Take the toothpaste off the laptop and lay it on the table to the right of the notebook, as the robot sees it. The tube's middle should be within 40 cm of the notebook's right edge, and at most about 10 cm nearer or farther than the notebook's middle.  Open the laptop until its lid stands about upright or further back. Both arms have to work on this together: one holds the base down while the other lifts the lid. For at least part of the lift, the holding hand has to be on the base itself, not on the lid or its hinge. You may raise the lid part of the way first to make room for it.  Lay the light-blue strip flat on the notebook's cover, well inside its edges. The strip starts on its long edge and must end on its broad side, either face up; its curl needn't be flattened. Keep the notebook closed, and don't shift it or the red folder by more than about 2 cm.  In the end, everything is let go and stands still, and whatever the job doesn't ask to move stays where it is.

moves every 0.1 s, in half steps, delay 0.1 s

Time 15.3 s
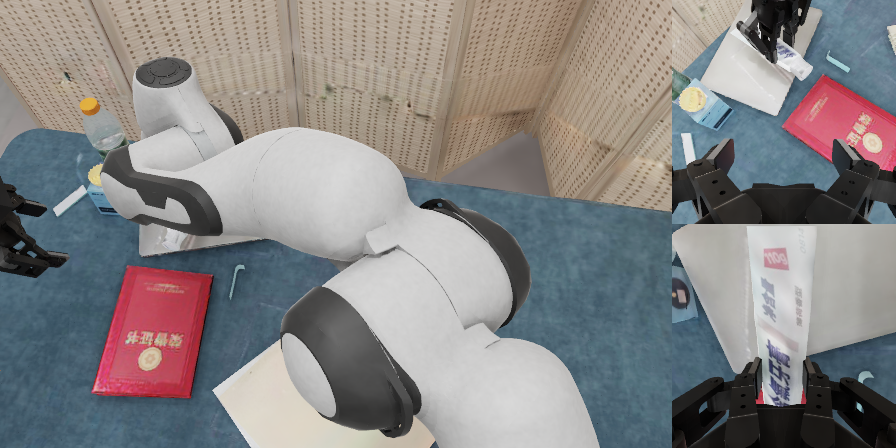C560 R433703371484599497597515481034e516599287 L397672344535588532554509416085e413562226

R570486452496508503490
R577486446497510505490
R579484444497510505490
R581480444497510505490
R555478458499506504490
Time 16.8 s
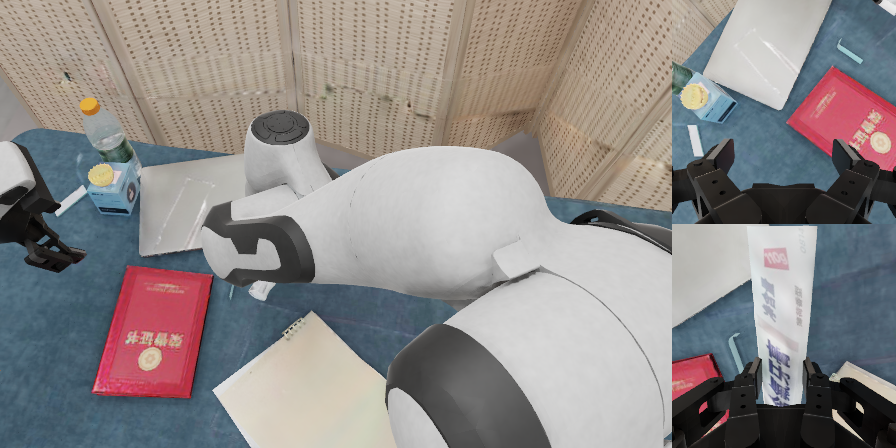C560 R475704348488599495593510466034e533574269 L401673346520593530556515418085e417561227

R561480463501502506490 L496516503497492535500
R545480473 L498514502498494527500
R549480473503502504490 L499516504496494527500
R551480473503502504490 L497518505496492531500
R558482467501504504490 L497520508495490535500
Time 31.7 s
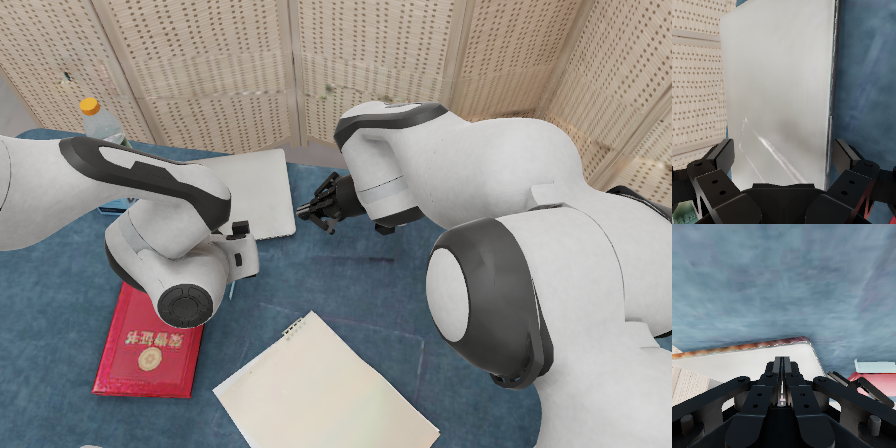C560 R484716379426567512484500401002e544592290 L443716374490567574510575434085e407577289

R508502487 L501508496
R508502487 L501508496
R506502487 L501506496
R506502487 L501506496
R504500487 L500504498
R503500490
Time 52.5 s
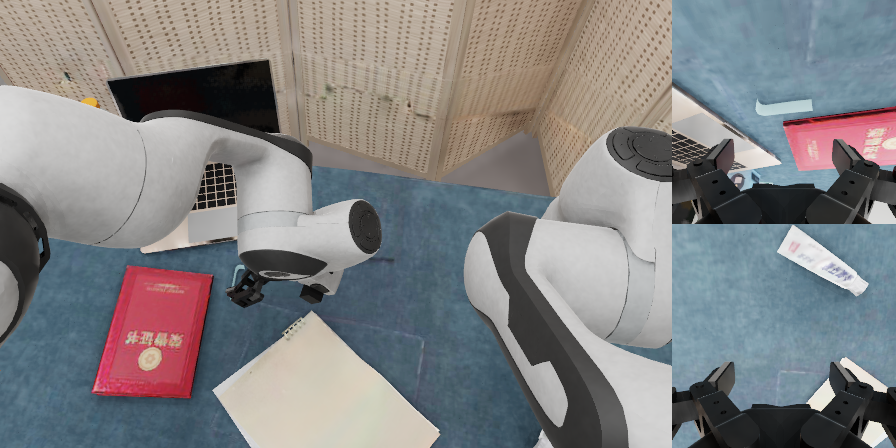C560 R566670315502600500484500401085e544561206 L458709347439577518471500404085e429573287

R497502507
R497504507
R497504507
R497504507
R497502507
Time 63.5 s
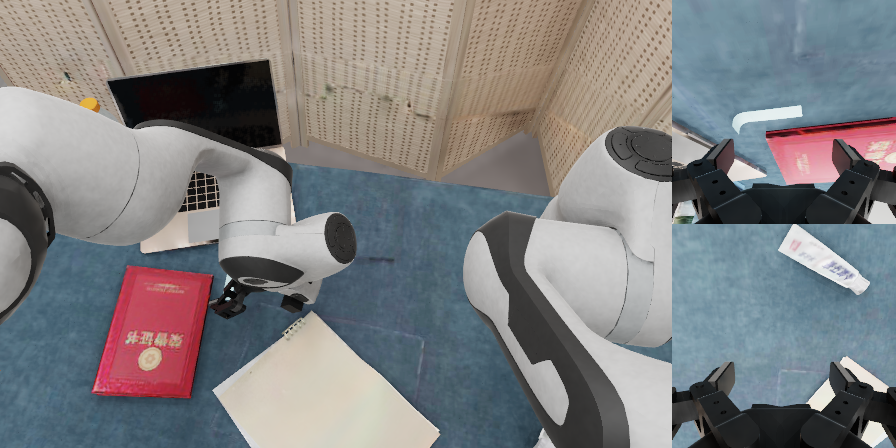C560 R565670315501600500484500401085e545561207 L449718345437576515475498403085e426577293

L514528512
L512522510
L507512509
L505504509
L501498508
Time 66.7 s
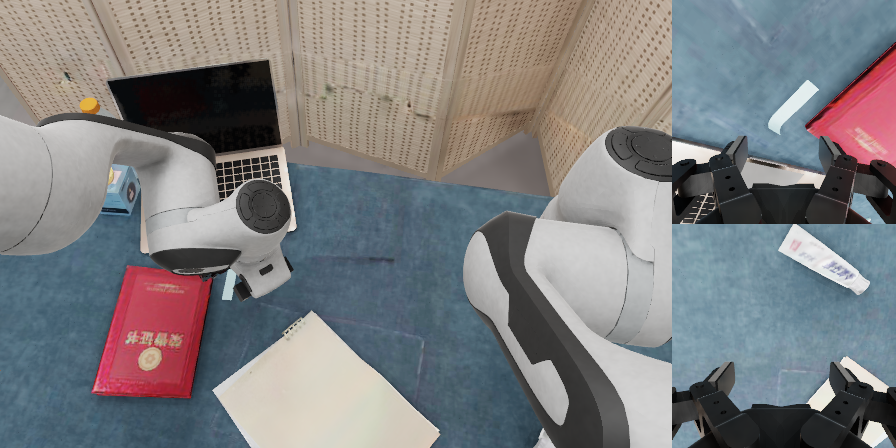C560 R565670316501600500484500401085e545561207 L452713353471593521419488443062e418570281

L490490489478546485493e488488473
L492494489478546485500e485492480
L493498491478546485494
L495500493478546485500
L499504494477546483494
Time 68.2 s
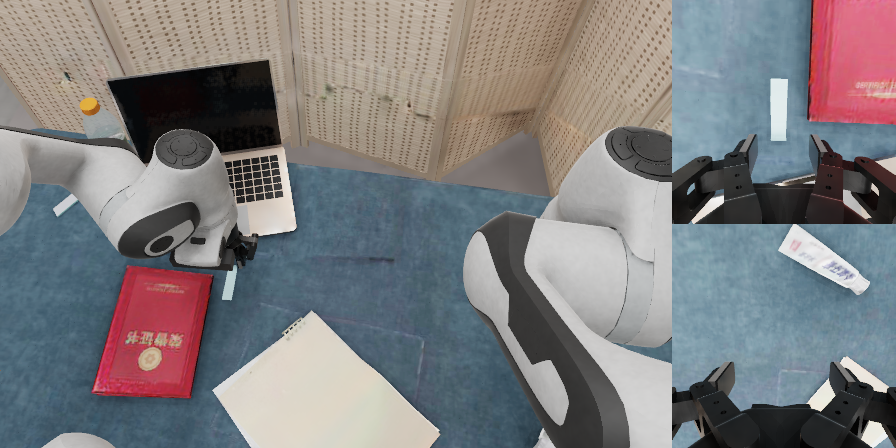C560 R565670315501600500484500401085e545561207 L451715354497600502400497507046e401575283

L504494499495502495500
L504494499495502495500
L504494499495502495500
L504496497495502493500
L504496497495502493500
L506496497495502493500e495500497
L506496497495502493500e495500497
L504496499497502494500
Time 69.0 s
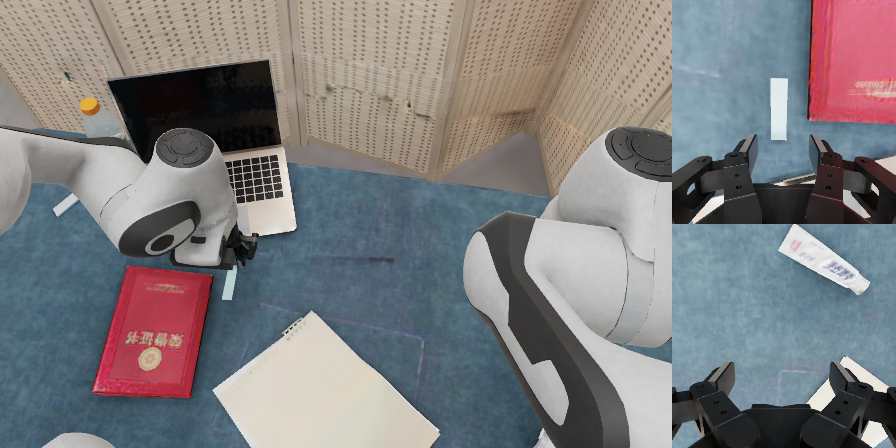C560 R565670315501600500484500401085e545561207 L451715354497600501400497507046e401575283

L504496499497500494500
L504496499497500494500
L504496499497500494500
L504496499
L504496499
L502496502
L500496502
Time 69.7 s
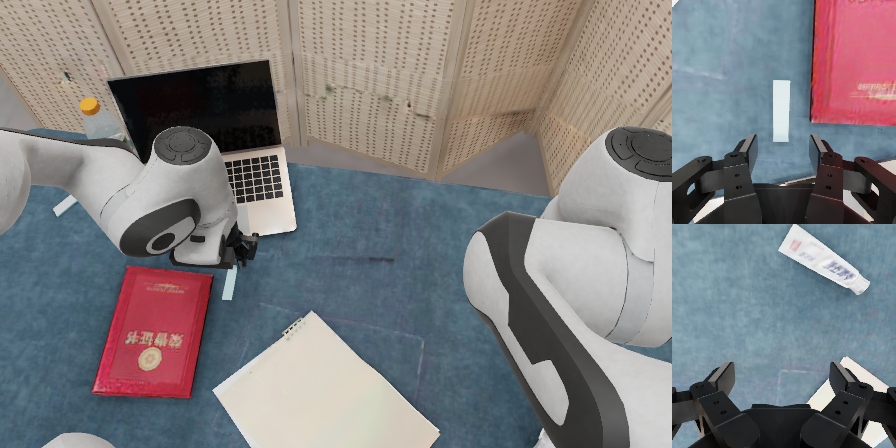C560 R565670315501600500484500401085e545561207 L451715354499600500400499507046e401575283

hold
hold
hold
L500508500
L500520500
L500530498500502500494
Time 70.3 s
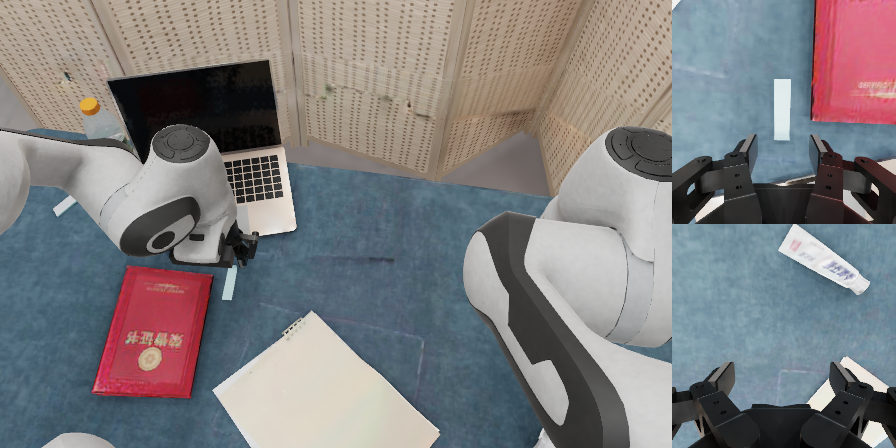C560 R565670315501600500484500401085e545561207 L452715354499600500400499507046e401575283

L502536498500502500494
L506536497500502500494
L508528501
L508526503
L507526507
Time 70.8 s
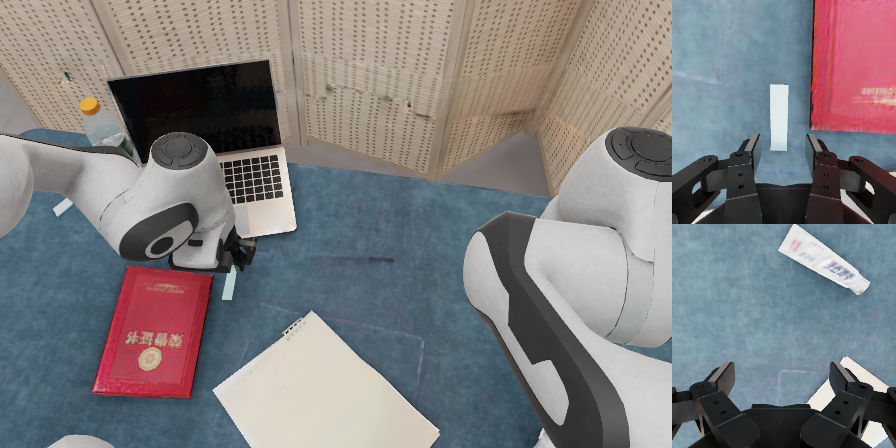C560 R565670315501600500484500401085e545561207 L451719353500600498400500507040e401576286

L507528507
L507528507
L509524507
L509518507
L507514507
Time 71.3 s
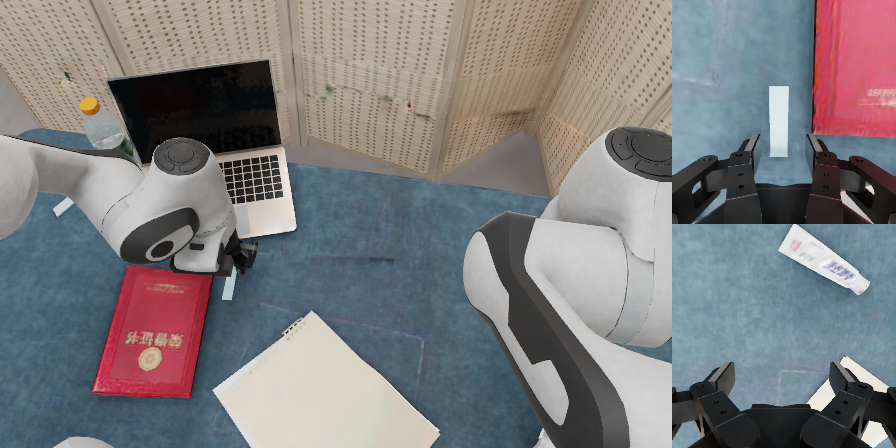C560 R565670315501600500484500401085e545561207 L451722353500600498400500508040e400578288

L507510507
L505510507
L505510507
L505510507
L505510507
L505510507
L507508505
L507506503
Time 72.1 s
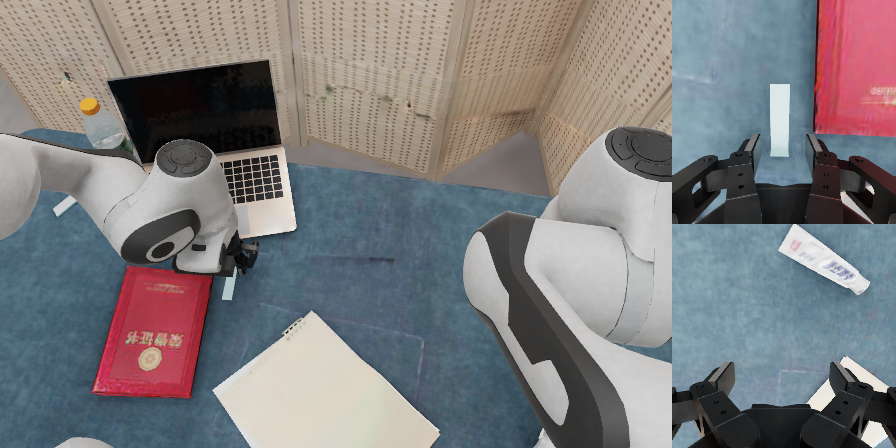C560 R565670315501600500484500401085e545561207 L451723353500600499400500507040e400579289

L503504504
hold
hold
hold
hold
hold
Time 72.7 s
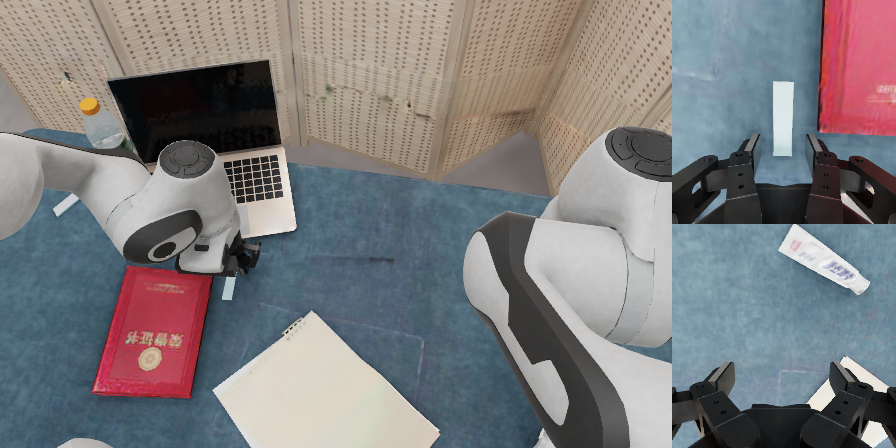C560 R565670315501600500484500401085e545561207 L452723354500600499400500507040e400580290

hold
L500500498502500500460
L500500498500500500460
L500500498500500500461
L500500498500500500476
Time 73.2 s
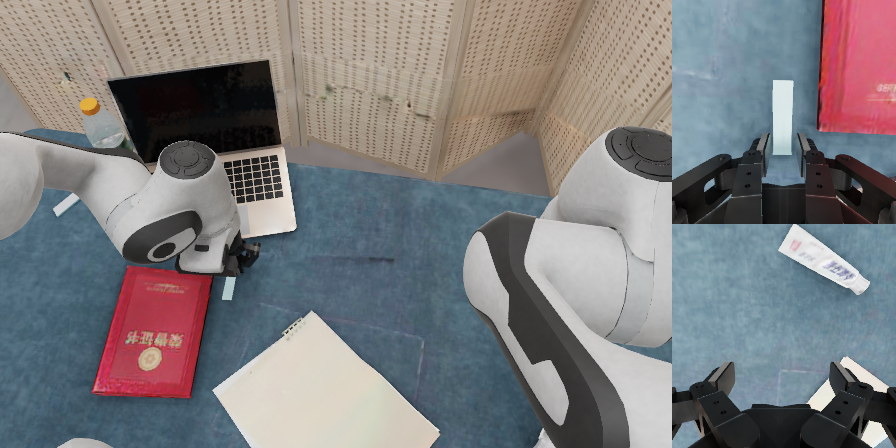C560 R565670315501600500484500401085e545561207 L452723354500600500400500507020e400580289

L500500498500500500485
L500500498500500500485
L500500498500500500485
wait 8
L501470496
L501442496
L517428475500506500490
L521424452498512502490
L526442426499518506490
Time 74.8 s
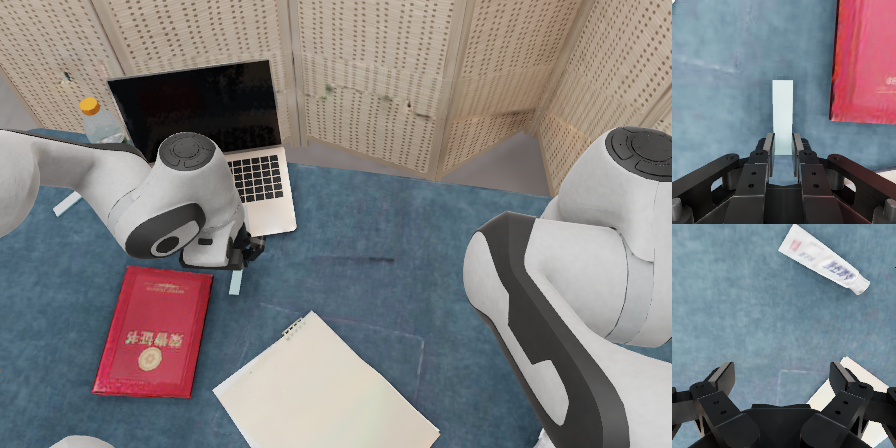C560 R565670315501600500484500401085e545561207 L456718355504600501400503507015e400578287

L527462407497520510490
L528478401497520510490
L515488423497516510490
L516492427499516508490
L518492429499516506490
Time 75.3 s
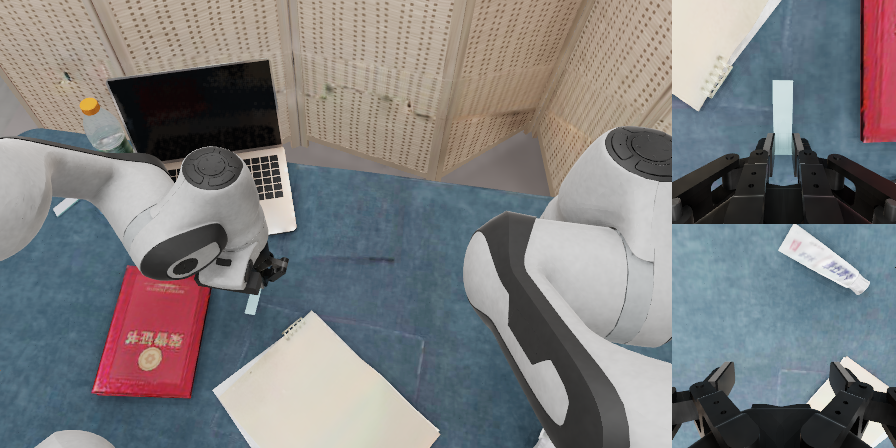C560 R565670315501600500484500401085e545561207 L466712343503600500402503518015e404572280

L527492421499518504490
L515494437499514506490e552468454
L517496435499514506490e554468456
L519500433501516508490
L526500426501520508490
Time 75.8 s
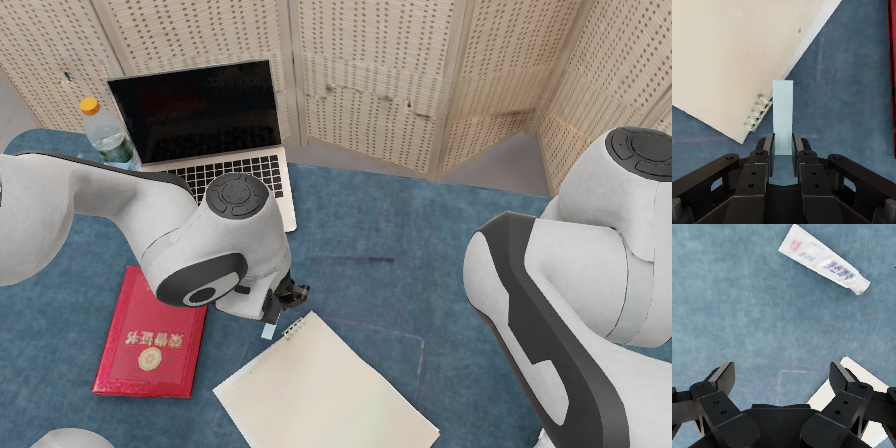C560 R565670315501600500484500401085e545561207 L475710331503600499404503526015e408569276

L512502440501516508490
L514506439501514508490
L517508437501512508490
L526510428499514508490
L518510441499510508490
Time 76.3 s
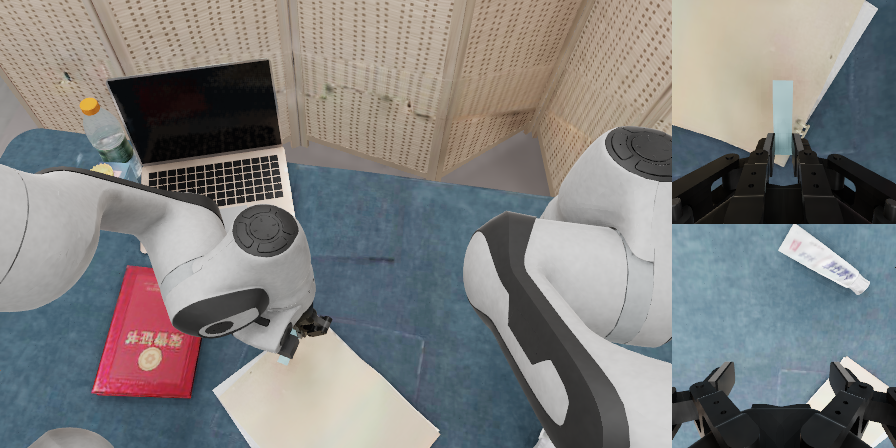C560 R565670315501600500484500401085e545561207 L484709320503600500407503538015e413567273

L522512440501510508490
L527512437501512508490
L536514428501514508490
L524514442501510510490
L526516442503510510490
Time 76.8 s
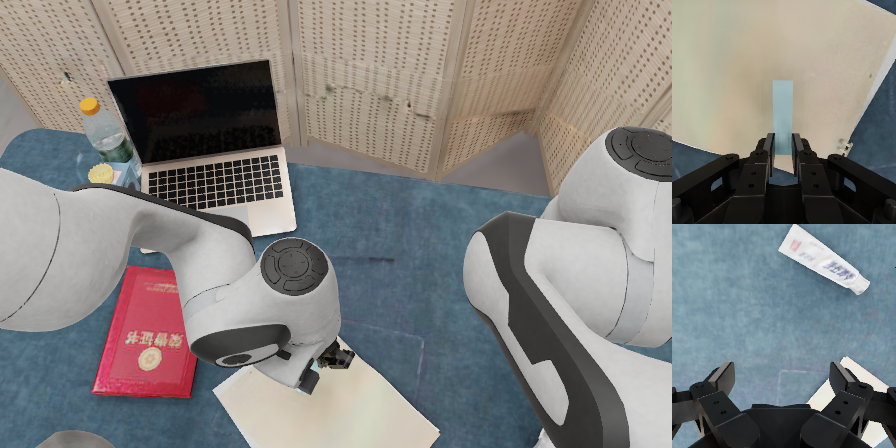C560 R565670315501600500484500401085e545561207 L493710308504600499412504547015e417566273

L526516444503512510490e561488477
L526516444503512510490e562490479
L519516453503510510490
L510526468503506508490
L500534486505502507490
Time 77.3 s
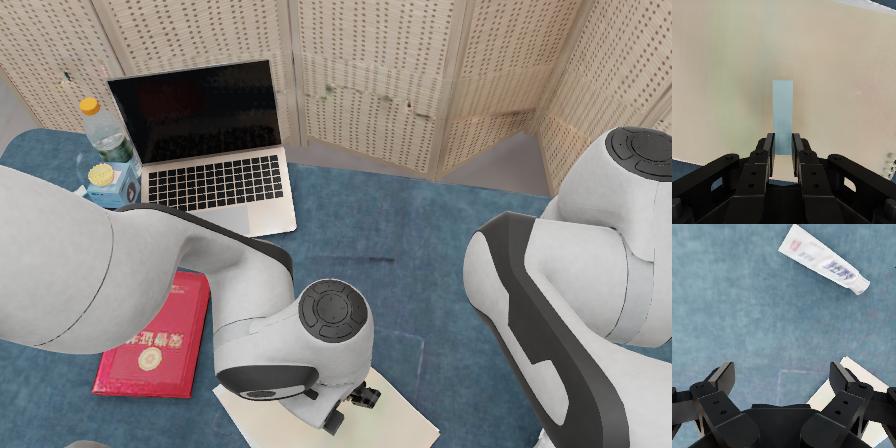C560 R565670315501600500484500401085e545561207 L502711296503600498416503555015e424566273

L492536499505500507490
L493530505505500507490
L494518511507500507490
L494514515509500505490
L494512515507500503490
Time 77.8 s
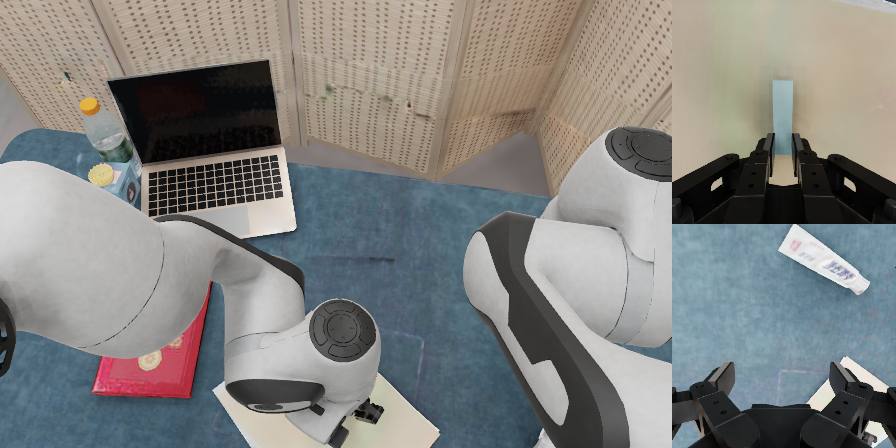C560 R565670315501600500484500401085e545561207 L503718292501600497417503556015e432567276

L494514513507500503490
L494516511
L497514508
L499508506
L503504504
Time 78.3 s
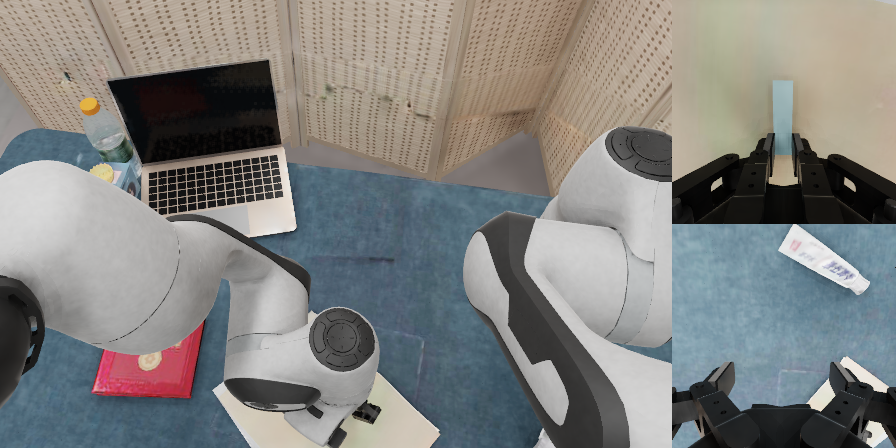C560 R565670315501600500484500401085e545561207 L502720293500600500417500556015e435568277

L503502504
L503500504
L501500504
L501500504
L501500504
L501500504
L501500504
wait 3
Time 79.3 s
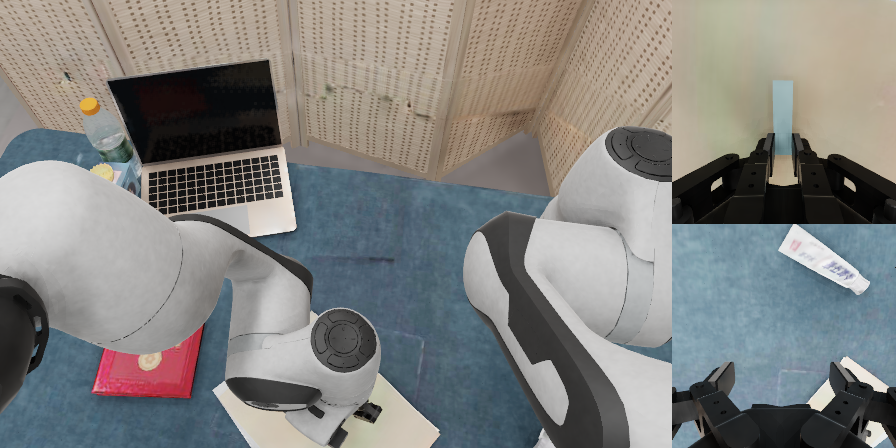C560 R565670315501600500484500401085e545561207 L503720293500600500417500556015e435568277

hold
hold
hold
hold
hold
hold
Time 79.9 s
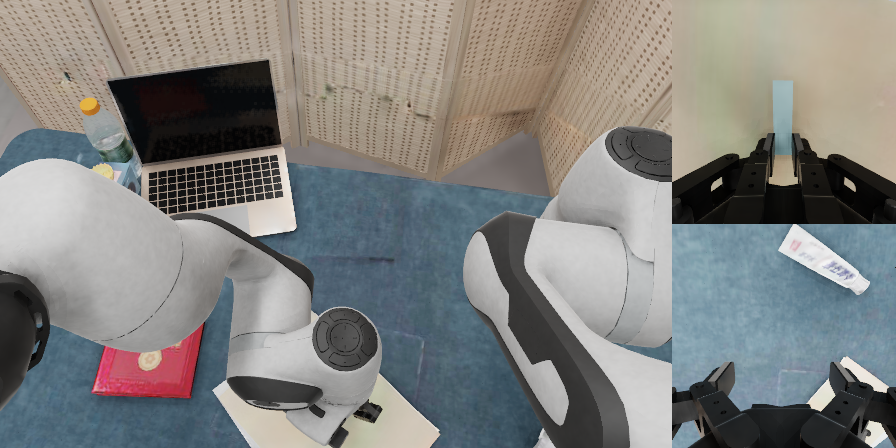C560 R565670315501600500484500401085e545561207 L503721293500600500417500556015e435568278

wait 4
L500500500500502500535
L500500500500502500535
L500500500500502500535
L500500500500502500526
L500500500500502500512
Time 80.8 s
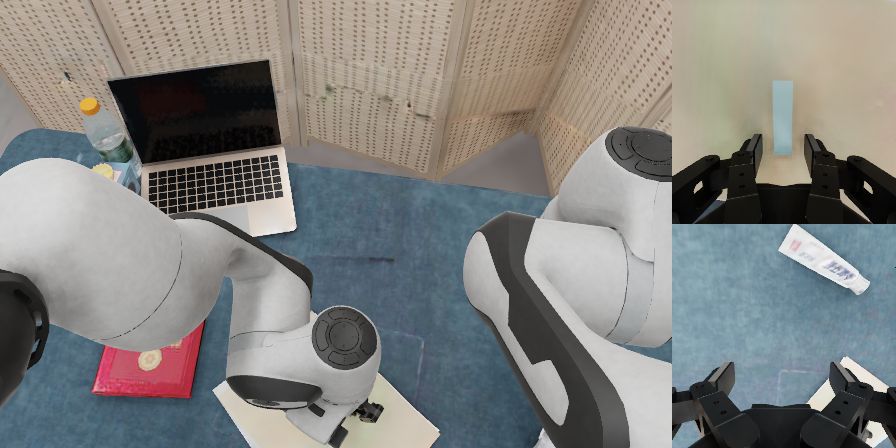C560 R565670315501600500484500401085e545561207 L503721294500600500417500556044e435568278

hold
hold
hold
hold
hold
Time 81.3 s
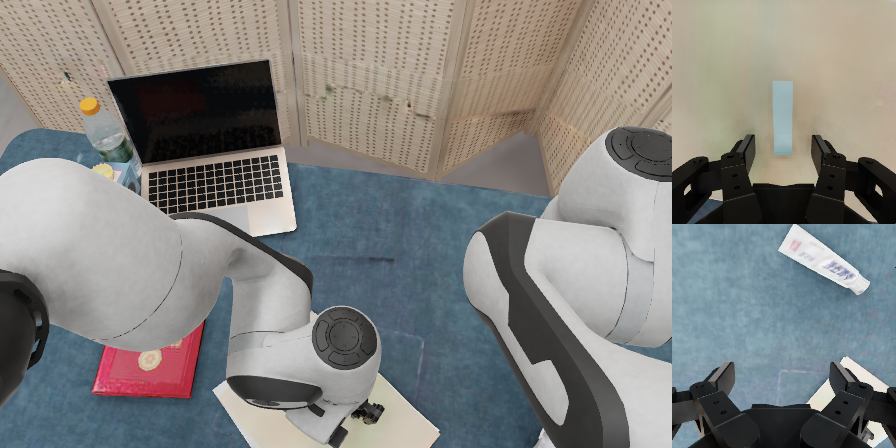C560 R565670315501600500484500401085e545561207 L503721293500600500417500556050e435568278

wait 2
L500478500
L500454500
L488428514500498500509
L468416529503498504509
L438410549507496507522e377482449
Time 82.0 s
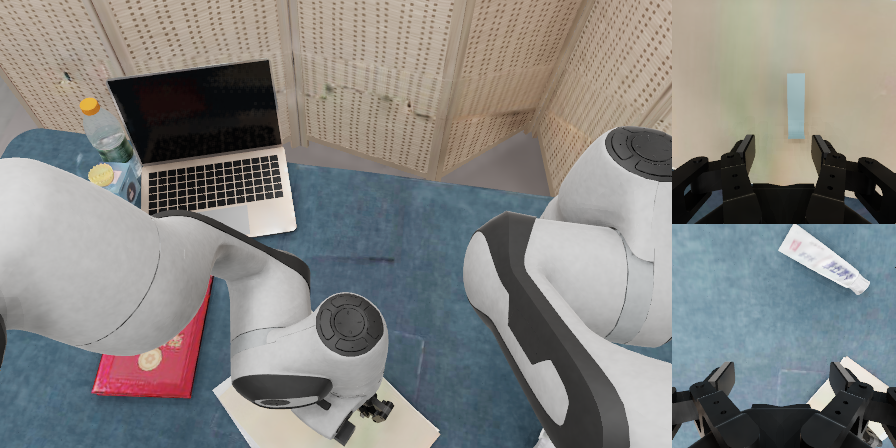C560 R565670315501600500484500401085e545561207 L506713294503600497418504558054e429567275

L421406556505496507514e344500468
L419398558501496504526e322520483
L429388555496498499514e305538496
L454416531493498493513
L478454499491500493500
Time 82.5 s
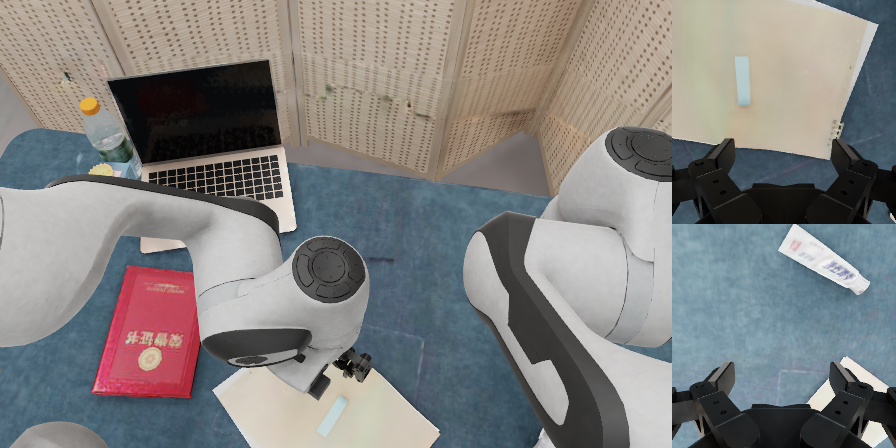C560 R565670315501600500484500401085e545561207 L495695308497600504417496556084e408566268

L492494473492502497500
L497518462494504503500
L497528464497504507500
L495530464497504508500
L495530466497502508500
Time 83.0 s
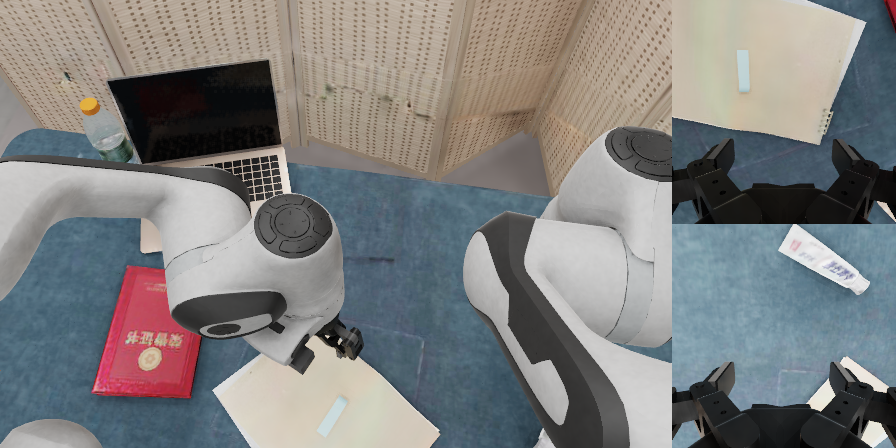C560 R565670315501600500484500401085e545561207 L494688310503600501417502555085e394570269

L495530466497502508500
L495530466497502508500
L495530466497502508500
L493530467497502508500
L494528473497500508500
L496520484499498506500
L497516494
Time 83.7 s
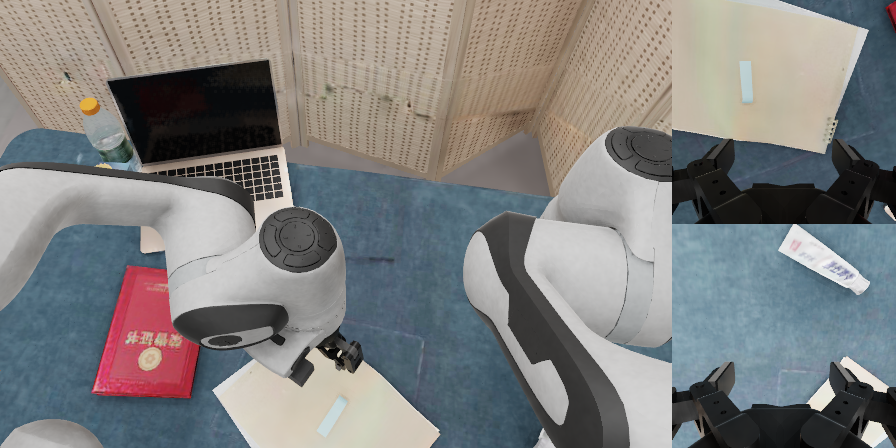C560 R565670315501600500484500401085e545561207 L493690306502600500418501557085e395570269

L498514498
L498512498
L498512498
L498512498
L498512498
L498512498
L498512498
L500510498
L502506498
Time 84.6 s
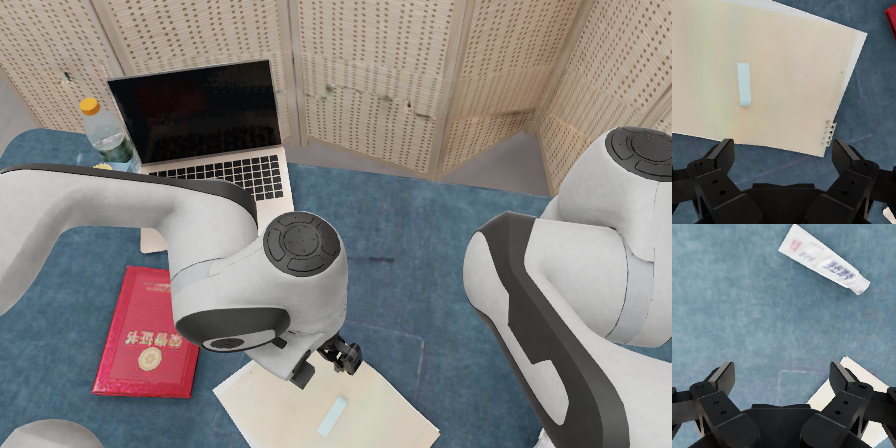C560 R565670315501600500484500401085e545561207 L493691306500600500418500557085e396569269

L504502499
L504500499
L504498499
L504498499
L504498499
L504498499
L506498499
L506498499
L504498499
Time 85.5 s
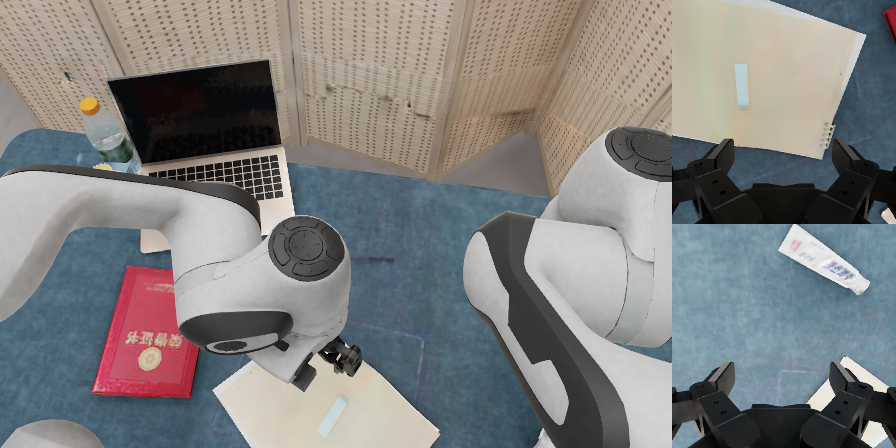C560 R565670315501600500484500401085e545561207 L493692306499600500417499556085e398569269

L504498499
L504498499
L504498499
L504498499
L504498499
hold
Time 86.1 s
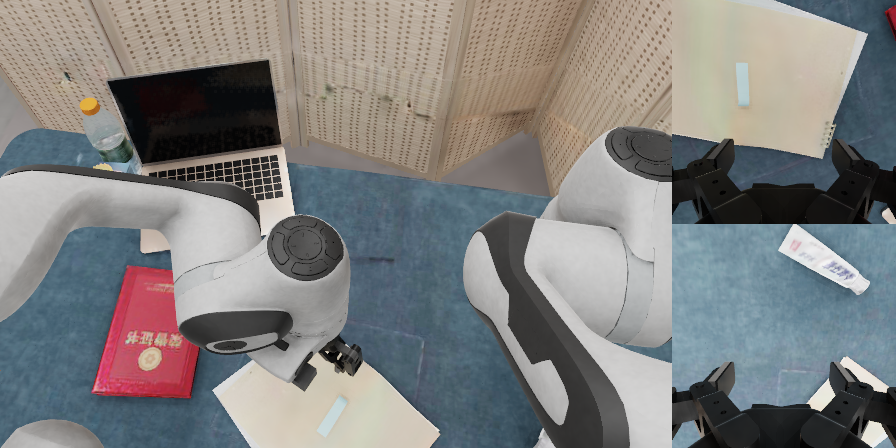C560 R565670315501600500484500401085e545561207 L493692306499600500417499556085e398569269

done
